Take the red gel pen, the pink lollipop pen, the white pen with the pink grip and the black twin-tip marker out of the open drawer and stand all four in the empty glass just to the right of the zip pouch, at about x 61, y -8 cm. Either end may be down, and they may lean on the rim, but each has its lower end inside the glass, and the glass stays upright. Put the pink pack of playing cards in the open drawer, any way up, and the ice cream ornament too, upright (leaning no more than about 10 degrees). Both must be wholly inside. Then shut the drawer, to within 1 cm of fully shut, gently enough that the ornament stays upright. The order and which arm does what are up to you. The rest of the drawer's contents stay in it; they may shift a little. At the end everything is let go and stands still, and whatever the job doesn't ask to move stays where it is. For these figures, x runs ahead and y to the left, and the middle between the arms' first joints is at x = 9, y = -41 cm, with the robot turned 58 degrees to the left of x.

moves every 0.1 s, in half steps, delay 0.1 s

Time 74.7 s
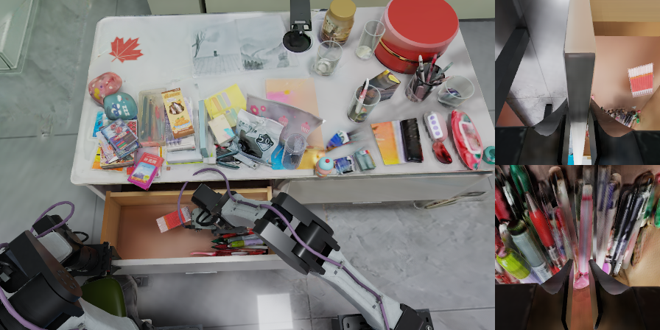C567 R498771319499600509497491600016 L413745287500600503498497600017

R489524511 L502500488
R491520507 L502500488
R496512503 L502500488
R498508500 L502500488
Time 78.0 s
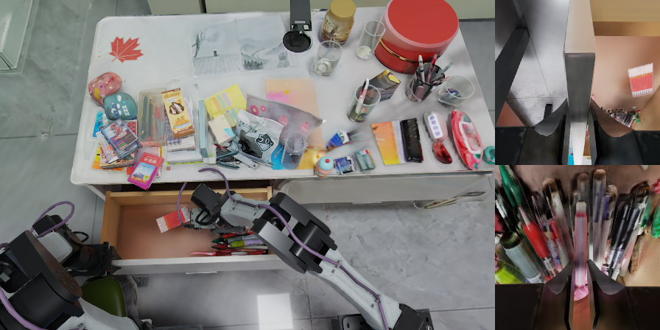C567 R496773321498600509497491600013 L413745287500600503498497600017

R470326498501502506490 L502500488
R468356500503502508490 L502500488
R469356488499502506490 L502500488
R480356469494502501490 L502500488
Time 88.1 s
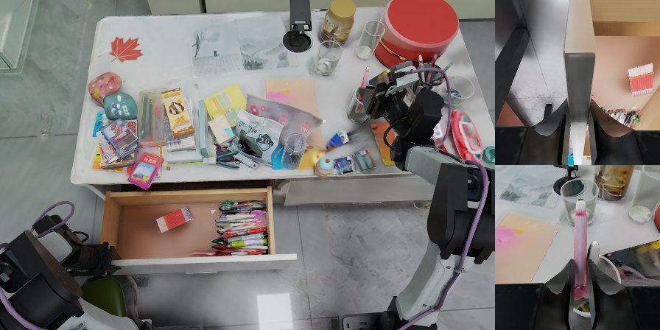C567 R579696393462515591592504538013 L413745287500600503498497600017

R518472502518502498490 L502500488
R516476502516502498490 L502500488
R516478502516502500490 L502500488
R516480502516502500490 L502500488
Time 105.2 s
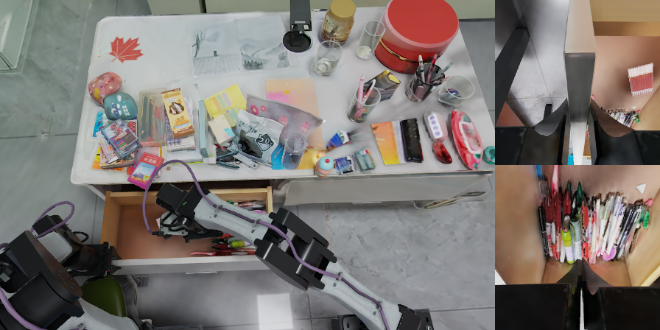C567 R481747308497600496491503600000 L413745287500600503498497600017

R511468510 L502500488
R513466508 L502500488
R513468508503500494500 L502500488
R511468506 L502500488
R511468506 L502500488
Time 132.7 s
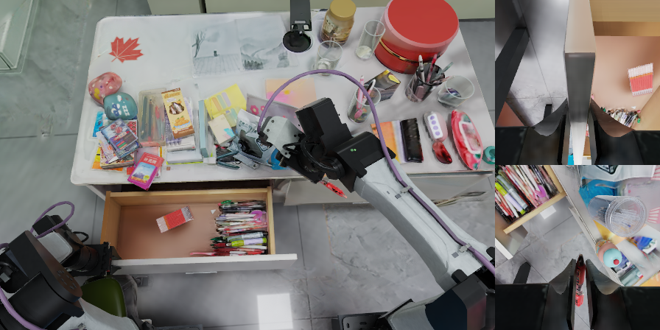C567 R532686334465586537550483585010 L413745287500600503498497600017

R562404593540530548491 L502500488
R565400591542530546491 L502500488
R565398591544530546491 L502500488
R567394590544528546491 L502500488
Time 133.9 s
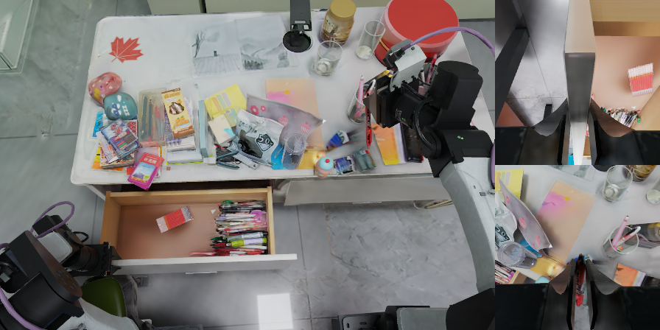C567 R566661363460545580589498546010 L413745287500600503498497600017

R537430600534514517491 L502500488
R530434607532510514491 L502500488
R526436606533508512491 L502500488
R529442603529508508491 L502500488
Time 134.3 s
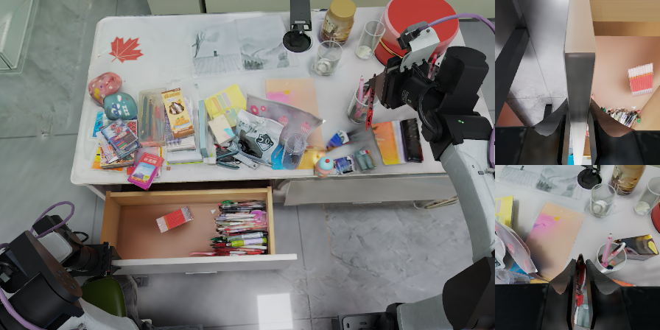C567 R570659375462538584592503540010 L413745287500600503498497600017

R527446598527506506491 L502500488
R527442600528504504491 L502500488
R530448597526504501491 L502500488
R529462587522502501491 L502500488
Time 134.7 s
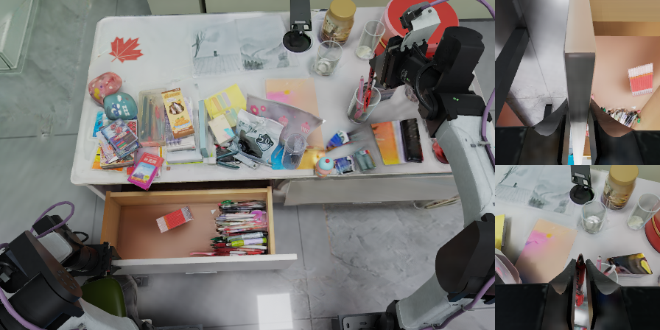C567 R572658387463535586592504538010 L413745287500600503498497600017

R526472578520502501491 L502500488
R523496557518502500491 L502500488
R519516541518502500491 L502500488
R518528531518502500491 L502500488
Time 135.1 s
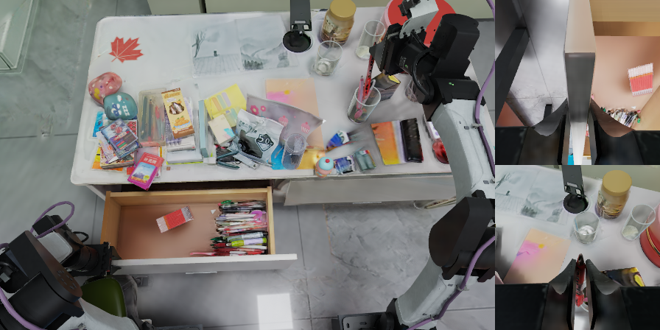C567 R574660395463533587592504538010 L413745287500600503498497600017

R518540529518502500491 L502500488
R519536525520502501491 L502500488
R519530525522502501491 L502500488
R522538517516502500491 L502500488
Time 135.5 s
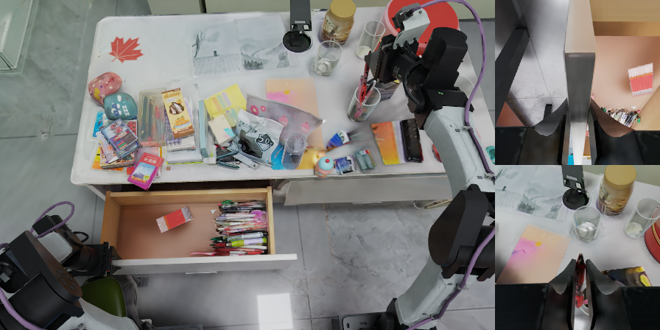C567 R573667396462531587592504539010 L413745287500600503498497600017

R525554509510504499490 L502500488
R527552506504506499490 L502500488
R530562502498506498490 L502500488
R533572498494508497490 L502500488
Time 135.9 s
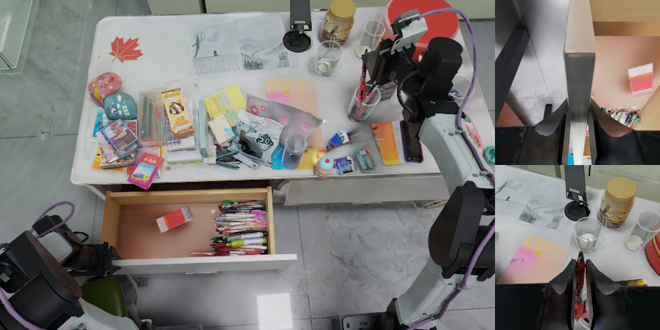C567 R572667397460522589591501541010 L413745287500600503498497600017

R535580497490508497490 L502500488
R535580497488510496490 L502500488
R537584493486510496490 L502500488
R540590489484510498490 L502500488
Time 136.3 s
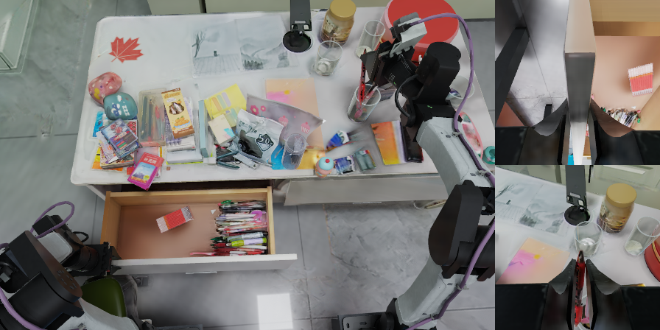C567 R572668397459518589591499542010 L413745287500600503498497600017

R540592487482510498490 L502500488
R540596485480510497490 L502500488
R542600485478510497490 L502500488
R541602483476510497490 L502500488
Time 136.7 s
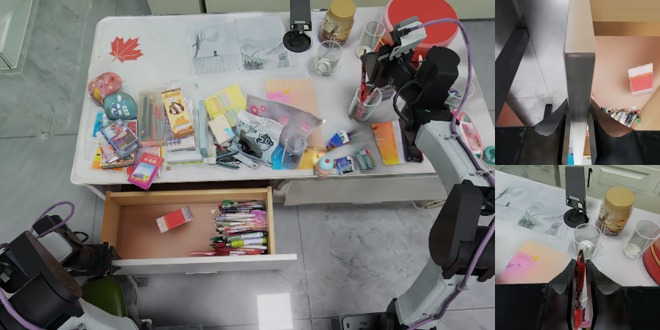C567 R572671396459518589591499542011 L413745287500600503498497600017

R535566495486510496490 L502500488
R527518508501508496490 L502500488
R524500513507506495514 L502500488
R522500513509506495514 L502500488
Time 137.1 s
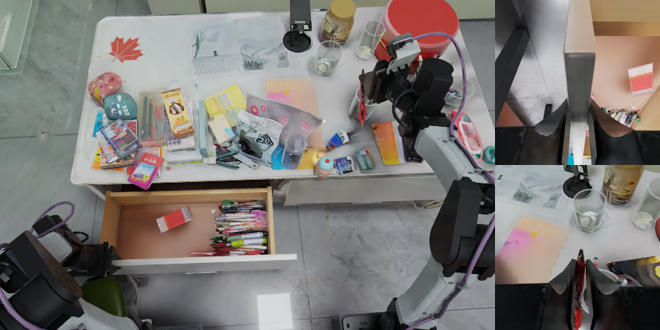C567 R574682393460528587591505540011 L413745287500600503498497600017

R522500513509506495512 L502500488
R522498513509506495500 L502500488
R522498513508506497500 L502500488
R517498512508504497500 L502500488
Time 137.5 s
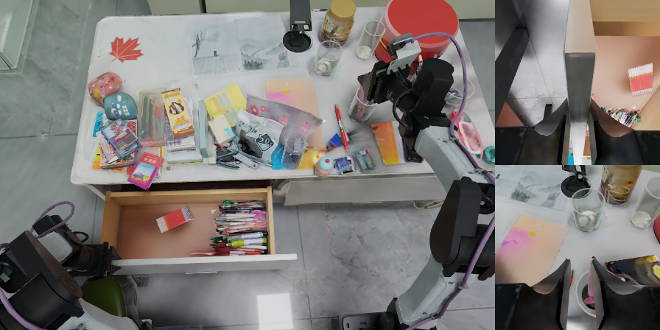C567 R575682393461529588592504540023 L413745287500600503498497600017

R509496509506502499500 L502500488
R501494506 L502500488
R499492504 L502500488
R500494502 L502500488
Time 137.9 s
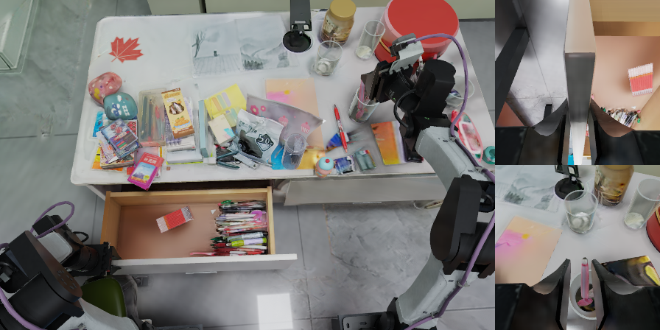C567 R577682394463527589593502538023 L413745287500600503498497600017

L502500488
L502500488
L502500488
L502500488
L502500488
L502500488
L502500488
L502500488
L502500488
R503486490500500500495 L502500488
R509472479500502500495 L502500488
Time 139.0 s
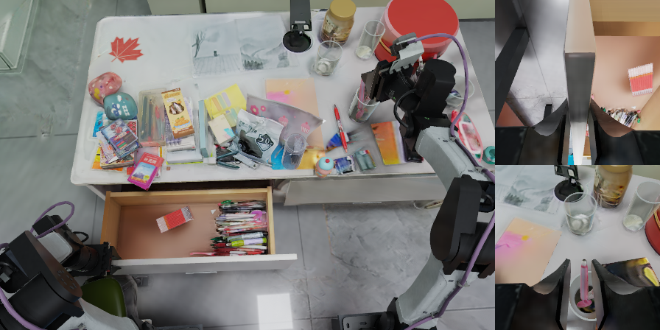C567 R577682394463526589593502538022 L413745287500600503498497600017

R516460454 L502500488
R521448430498500500500 L502500488
R515440435 L502500488
R499440443495500493500 L502500488
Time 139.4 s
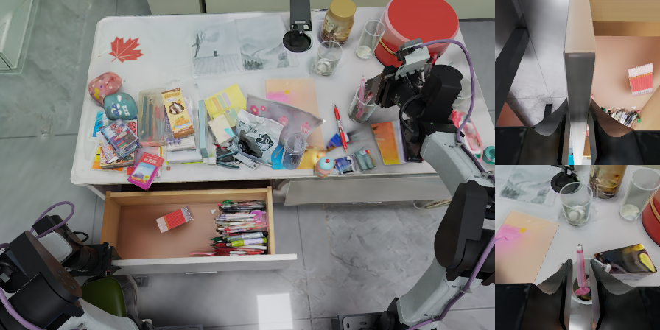C567 R581681390466528590594503535019 L413745287500600503498497600017

R481464445485502490500 L502500488
R469498443470506486500 L502500488
R460514448460512483500 L502500488
R451520455454514480500 L502500488
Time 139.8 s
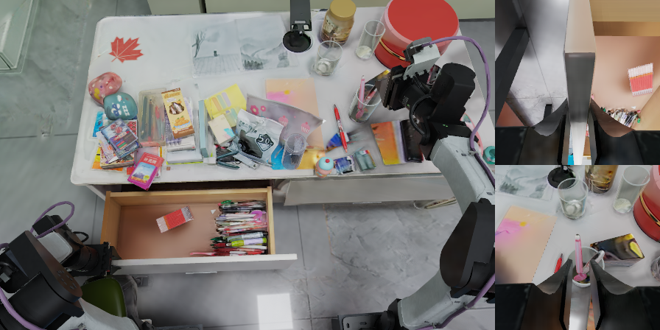C567 R583677385469532589594501533019 L413745287500600503498497600017

R453514461453516478500 L502500488
R463514463453518476500 L502500488
R469532460449520473500 L502500488
R471558458443522474500 L502500488
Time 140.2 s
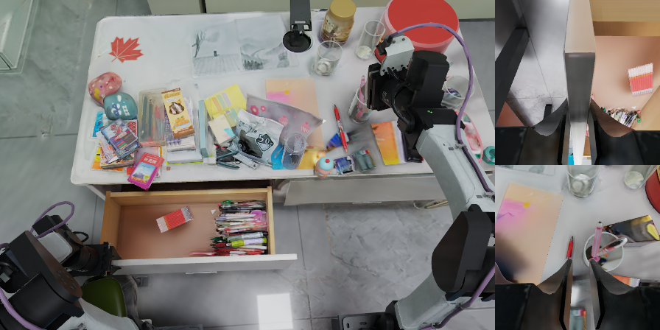C567 R574679381479553582596497527019 L413745287500600503498497600017

R472574454439524474500 L502500488
R478572455443524476500 L502500488
R482564453447524477500 L502500488
R487560458450522479500 L502500488
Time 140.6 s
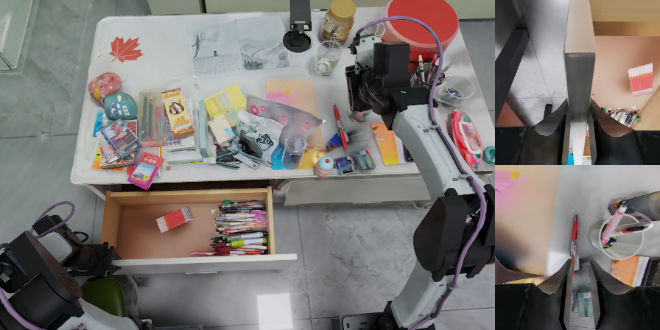C567 R568688380492573568597491521019 L413745287500600503498497600017

R491560462452520480500 L502500488
R496566467456518482500 L502500488
R500570468460518483500 L502500488
R506568471466514485500 L502500488
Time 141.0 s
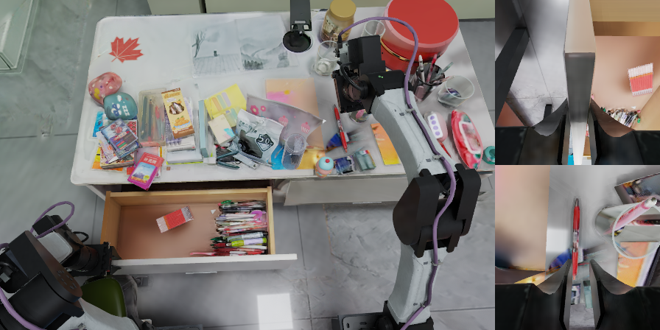C567 R567696380503583556598486516019 L413745287500600503498497600017

R505558476471512488500 L502500488
R505544480475510489500 L502500488
R501524480481508491500 L502500488
R501518478483506492500 L502500488
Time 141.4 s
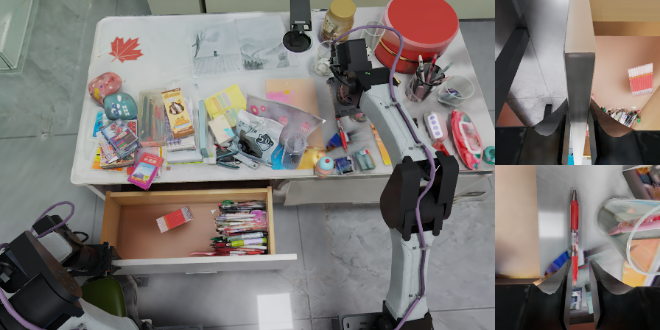C567 R568708380510589545598483512019 L413745287500600503498497600017

R501516476485506494500 L502500488
R501518480485504494500 L502500488
R499522480485504494500 L502500488
R501522480485504494500 L502500488
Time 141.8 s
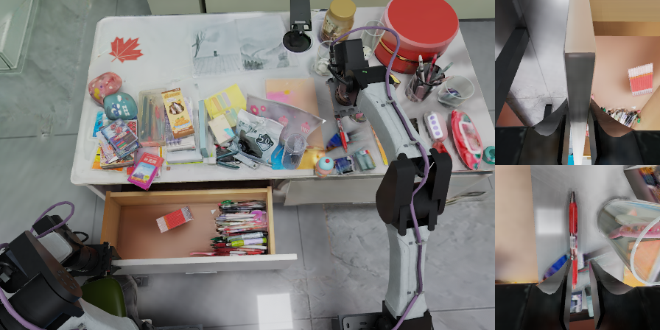C567 R569711381512590542598482511019 L413745287500600503498497600017

R501520478485504494500 L502500488
R501516480485506494500 L502500488
R501512480487506494500 L502500488
R501508476487504494500 L502500488
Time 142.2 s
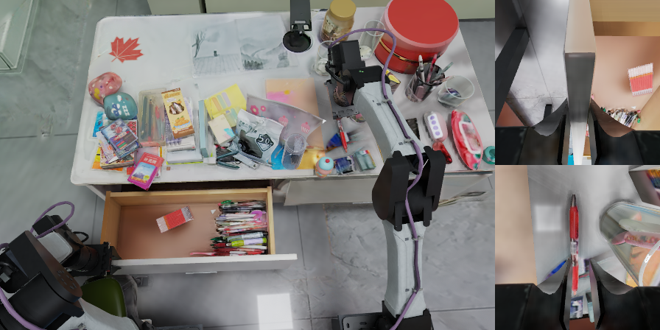C567 R569714382513591540598481511019 L413745287500600503498497600017

R500504472487504494500 L502500488
R499500474489504494500 L502500488
R499500474489504494500 L502500488
R499502474488502496500 L502500488
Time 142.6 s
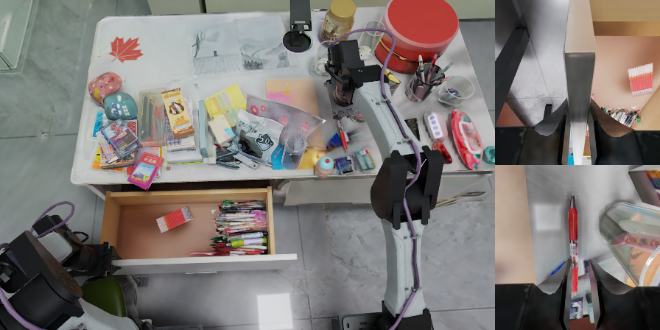C567 R569714382514591539597480511019 L413745287500600503498497600017

R497502477490502497500 L502500488
R496504481492500497500 L502500488
R496502487 L502500488
R497502494 L502500488
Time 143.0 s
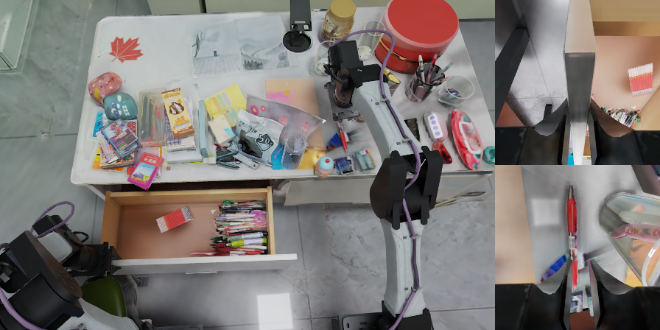C567 R570714380516592536597479510019 L413745287500600503498497600017

L502500488
L502500488
L502500488
L502500488
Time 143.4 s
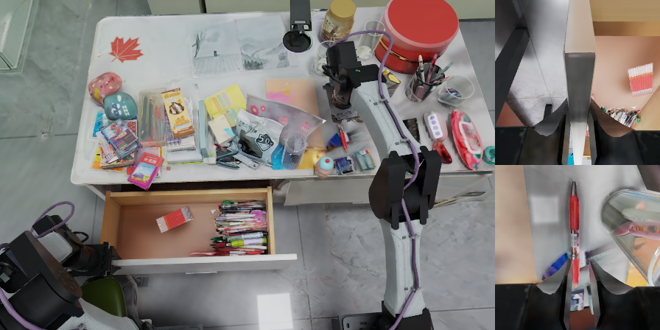C567 R569715379516592535597479511019 L413745287500600503498497600017

L502500488
R500512502500500502500 L502500488
R497524504497500504500 L502500488
R500538502495498505500 L502500488
R499544504495498505500 L502500488
R497530506497498506500 L502500488
R497524510499498506500 L502500488
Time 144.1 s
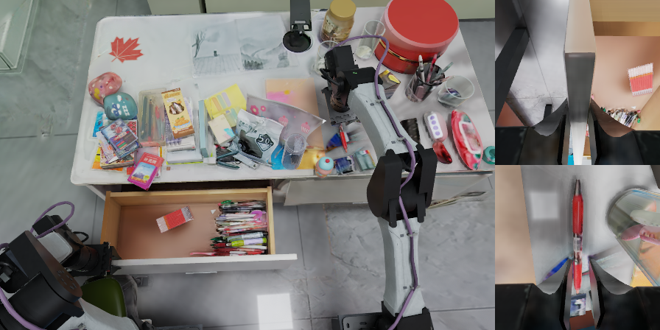C567 R569719378517593531597479511019 L413745287500600503498497600017

R496522514503498506500 L502500488
R498518516503498506500 L502500488
R498518518505498507500 L502500488
R497520520505498507500 L502500488
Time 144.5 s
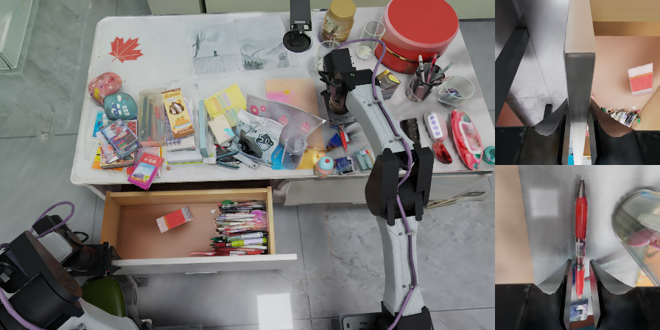C567 R569722378517594530597479512019 L413745287500600503498497600017

R497516520505498507500 L502500488
R497516522505498507500 L502500488
R499514524507498507500 L502500488
R499514520507498507500 L502500488
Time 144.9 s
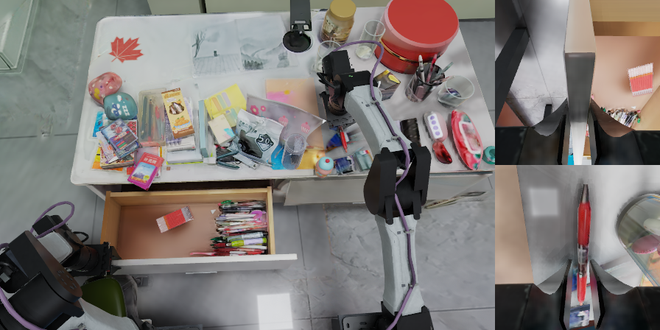C567 R569724378517594529597479512019 L413745287500600503498497600017

R500514516505498507500 L502500488
R500514516505498507500 L502500488
R500514516505498507481 L502500488
R500514516505498507481 L502500488
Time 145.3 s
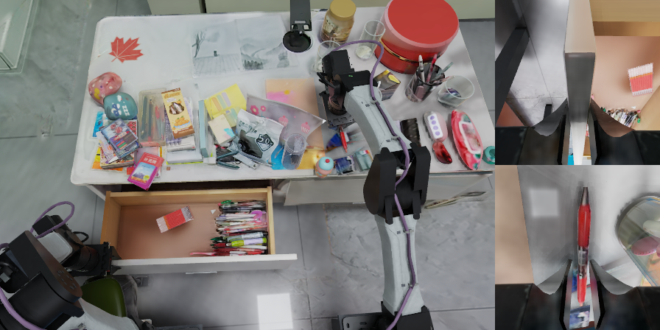C567 R569724379517594530597479512015 L413745287500600503498497600017

R500512514505498507490 L502500488
R500512514505498507490 L502500488
R503512510503498504490 L502500488
R502512502 L502500488
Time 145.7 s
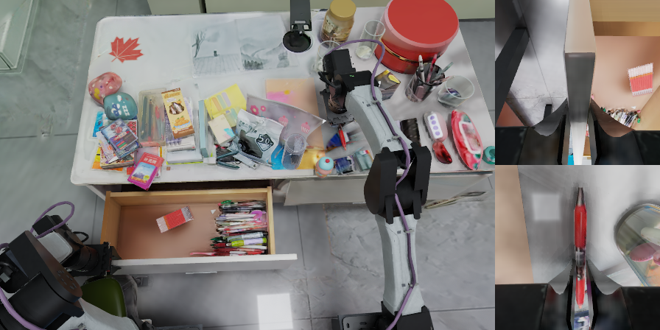C567 R569724381515593533597480511011 L413745287500600503498497600017

R501512496 L502500488
R501512494 L502500488
R501512494 L502500488
R501512494 L502500488
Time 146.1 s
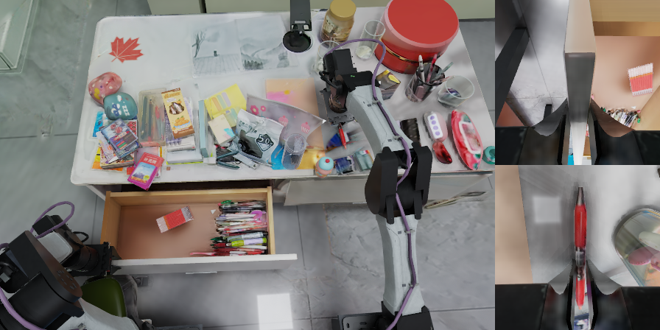C567 R569724381514593534597481512011 L413745287500600503498497600017

R501512494 L502500488
R501512494 L502500488
R501512494 L502500488
R499512494 L502500488
R501512494 L502500488
R501512494 L502500488
R501512494 L502500488
R501512494 L502500488
R499502496 L502500488
R498494498 L502500488
R497478492 L502500488
R496460487 L502500488
R494442481498500502490 L502500488
R491424477502500502490 L502500488
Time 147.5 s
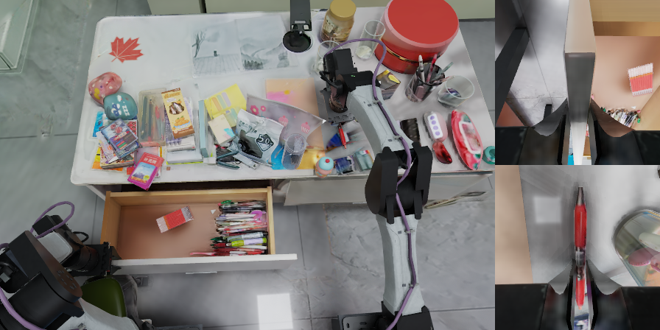C567 R569724382514593534597481512011 L413745287500600503498497600017

R492390473517496506490 L502500488
R490358466531492512490 L502500488
R492360481533492510490 L502500488
R494340515551492513490 L502500488
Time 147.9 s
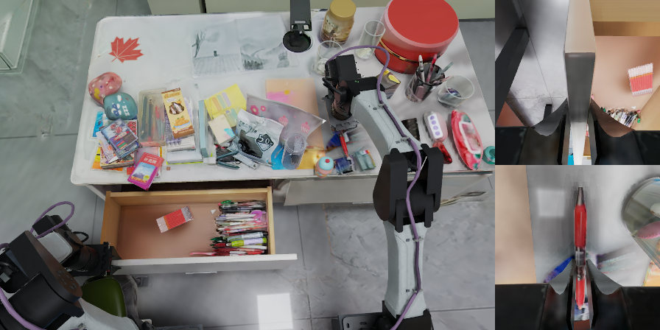C567 R568721374510594533598485514011 L413745287500600503498497600017

R497346526558490516490 L502500488
R505360511558488516490 L502500488
R505354521562486518490 L502500488
R505352535568486519490 L502500488
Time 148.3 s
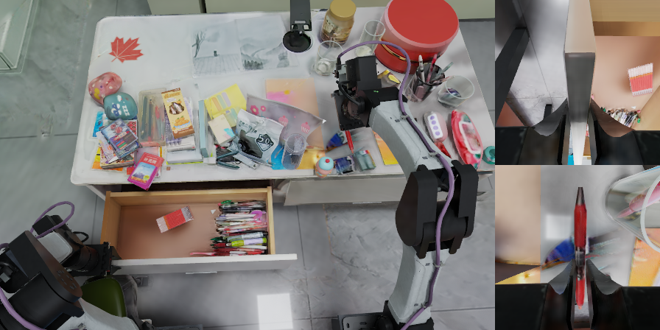C567 R569708373501587550598490515011 L413745287500600503498497600017

R505354541572484520490 L502500488
R505360539572484520490 L502500488
R505360541572484520490 L502500488
R506358545574484520490 L502500488
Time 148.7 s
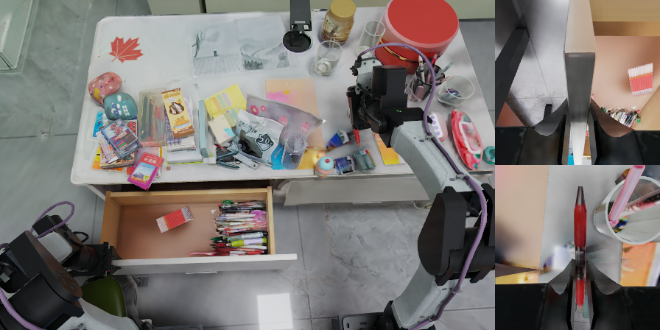C567 R572700374490572569598496518011 L413745287500600503498497600017

R506354545574484520490 L502500488
R507350541576482518490 L502500488
R505346539576482518490 L502500488
R503344537578482518490 L502500488
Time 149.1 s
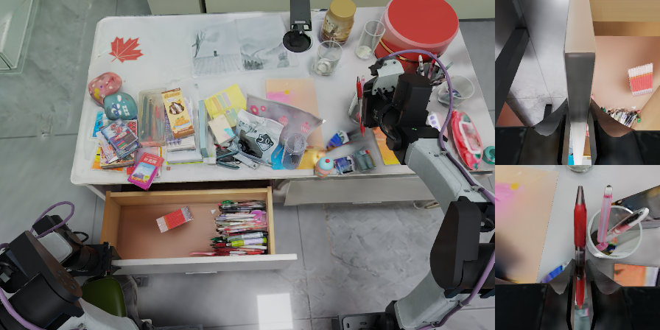C567 R575693379480552583597501523011 L413745287500600503498497600017

R496356530563486512490 L502500488
R497354526565486515490 L502500488
R497352524564486517490 L502500488
R505356521568486519490 L502500488
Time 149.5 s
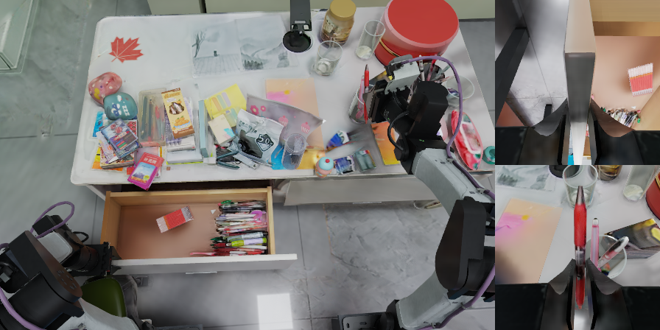C567 R577685383471530591596502529011 L413745287500600503498497600017

R507370525564488517490 L502500488
R503386527558488516490 L502500488
R498422532545488512490 L502500488
R498442532535490511490 L502500488
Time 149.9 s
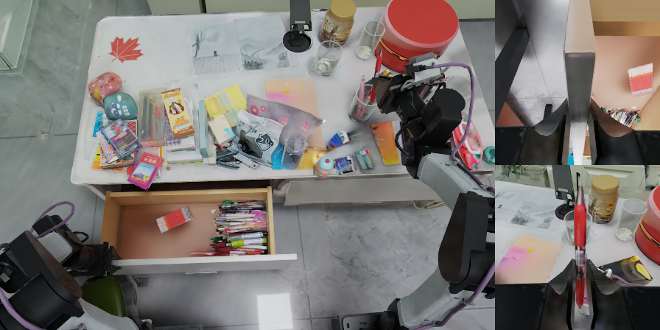C567 R580675387466505594594502534011 L413745287500600503498497600017

R500452534527494508490 L502500488
R501444536526496505490 L502500488
R501434536524498501490 L502500488
R500428528522500501490 L502500488
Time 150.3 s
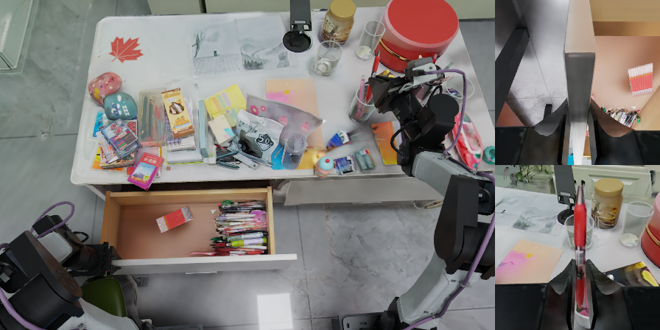C567 R580679390463499593593504537011 L413745287500600503498497600017

R501432524520500501490 L502500488
R501440524518500500490 L502500488
R503446527516500502490 L502500488
R503450527514500502490 L502500488
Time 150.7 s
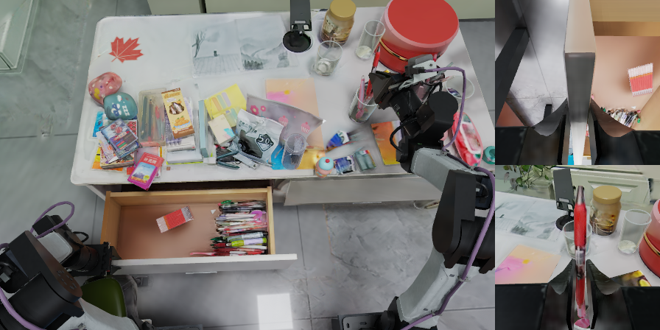C567 R580679393463496593593503538011 L413745287500600503498497600017

R503450527514500502490 L502500488
R503446525514500500490 L502500488
R501442520514502500490 L502500488
R500440516514502500490 L502500488
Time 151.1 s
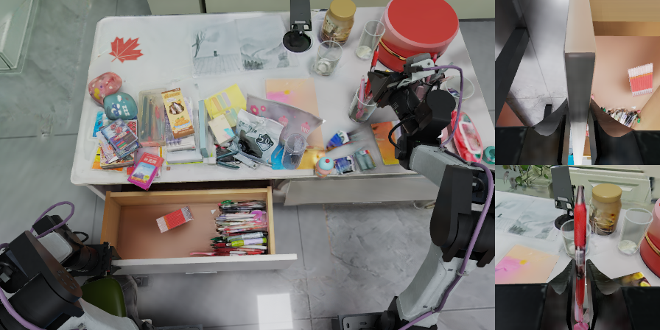C567 R580681395462496593592503538011 L413745287500600503498497600017

R500440514514502500490 L502500488
R500440514514502500490 L502500488
R500440514514502500490 L502500488
R500440514514502500490 L502500488
R501448510512502502490 L502500488
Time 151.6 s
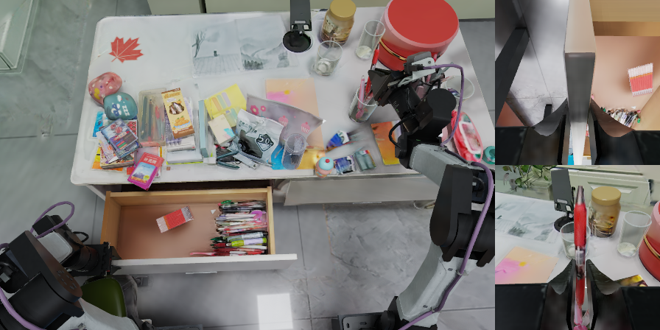C567 R580679396462495592592502538011 L413745287500600503498497600017

R497464504508500501490 L502500488
R498476502 L502500488
R498480500 L502500488
R500482500 L502500488
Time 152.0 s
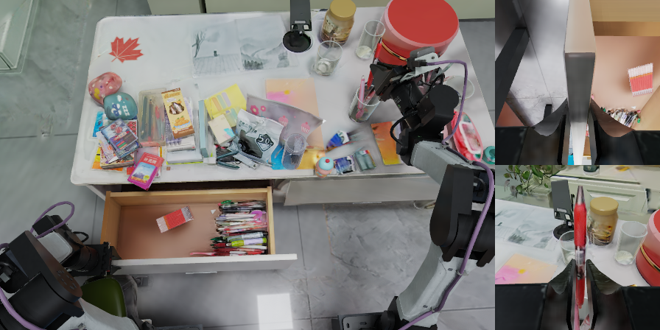C567 R581675397462492592592501538011 L413745287500600503498497600017

R500486498 L502500488
R500486498 L502500488
R500486498 L502500488
R500486498 L502500488
R500486498 L502500488
R500488498 L502500488
R500490498 L502500488
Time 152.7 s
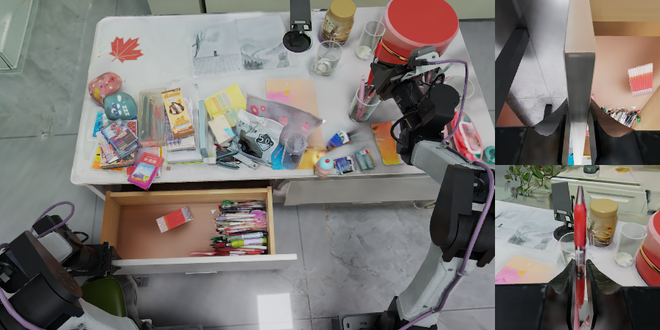C567 R580675397462492592592501538011 L413745287500600503498497600017

R502494500 L502500488
L502500488
L502500488
L502500488
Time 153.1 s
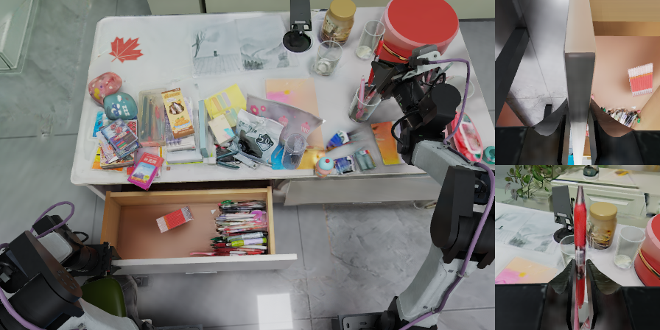C567 R580673397462491592592501538011 L413745287500600503498497600017

R505514495 L502500488
R507526491 L502500488
R508540485 L502500488
R509556481 L502500488
R511576479494500501490 L502500488
R511582481492500503490 L502500488
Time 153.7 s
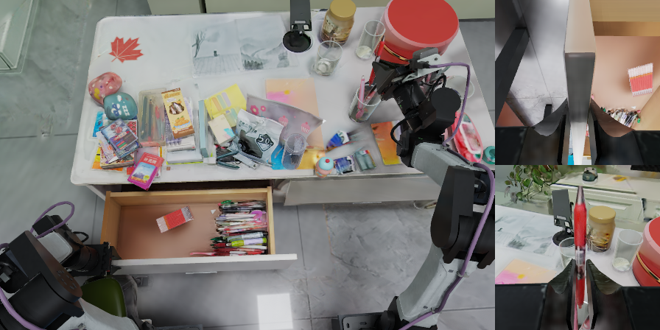C567 R581672396463487592593499538011 L413745287500600503498497600017

R511592481492498503490 L502500488
R508606483488498502490 L502500488
R508616483486498502490 L502500488
R504616484484498502490 L502500488
